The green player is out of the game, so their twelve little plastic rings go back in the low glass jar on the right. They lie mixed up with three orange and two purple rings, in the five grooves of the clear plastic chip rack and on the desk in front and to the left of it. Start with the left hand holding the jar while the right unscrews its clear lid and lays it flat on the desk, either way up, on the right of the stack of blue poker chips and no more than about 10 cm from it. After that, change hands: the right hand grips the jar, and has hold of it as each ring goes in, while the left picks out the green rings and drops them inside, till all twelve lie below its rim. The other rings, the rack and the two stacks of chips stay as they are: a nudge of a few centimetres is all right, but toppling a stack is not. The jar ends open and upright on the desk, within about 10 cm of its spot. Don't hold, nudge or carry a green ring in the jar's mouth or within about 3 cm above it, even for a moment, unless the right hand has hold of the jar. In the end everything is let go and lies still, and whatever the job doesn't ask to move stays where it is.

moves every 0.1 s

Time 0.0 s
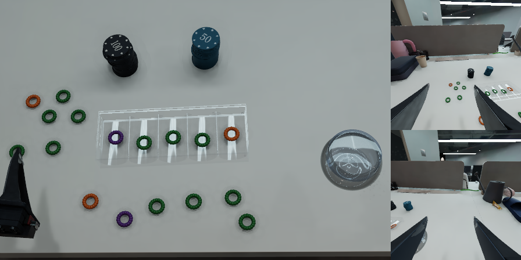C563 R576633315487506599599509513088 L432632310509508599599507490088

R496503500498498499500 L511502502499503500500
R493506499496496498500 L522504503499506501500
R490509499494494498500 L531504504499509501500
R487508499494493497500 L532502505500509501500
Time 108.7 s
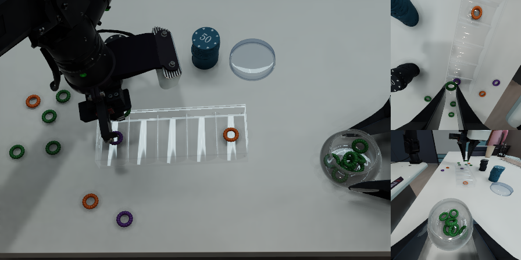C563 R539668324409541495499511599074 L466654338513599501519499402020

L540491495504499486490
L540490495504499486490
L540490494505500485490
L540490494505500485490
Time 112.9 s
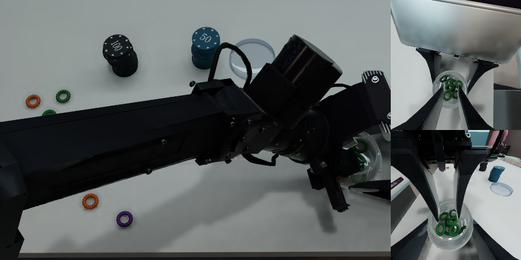C563 R539668324409541495499511599074 L536657320564576512517501401027

L483481502
L470481503
L464487503
L460498503500500503500
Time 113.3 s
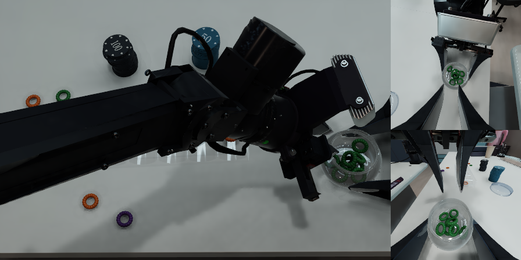C563 R539668324409541495499511599074 L526651322564575513518501402027

L460502502500500505500
L461503501499501507500
L460503501498501508500
L459504501498501510500
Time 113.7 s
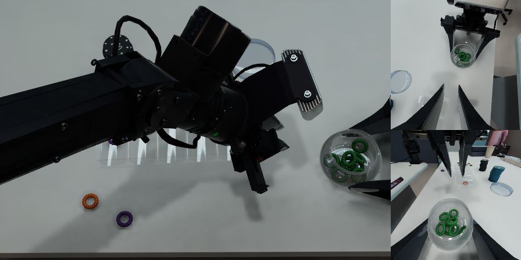C563 R539668324409541495499511599074 L512651324558580512519502402027

L459504500498501511500
L459504500497501512500
L458505501497500512500
L457505501498500513505
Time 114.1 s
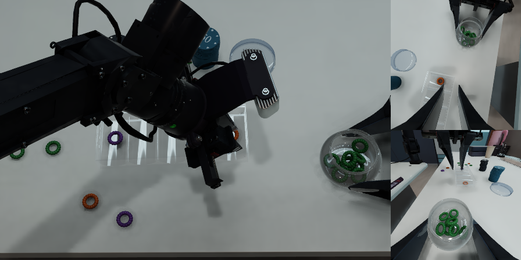C563 R539668324409541495499511599074 L498652325548587509519500402028

L457503502499500513505
L457503502498500514505
L457503502498500514500
L457503501497500514500
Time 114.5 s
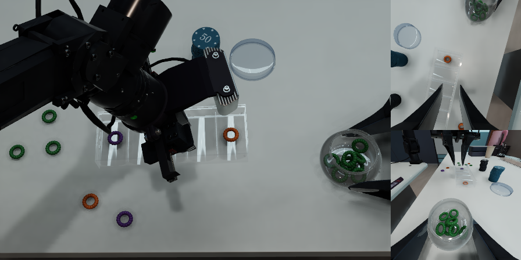C563 R539668324409541495499511599074 L484653327535594507520500402033

L457503500497500514500
L457502501497500514500
L457503500497500514500
L457503501497501514500
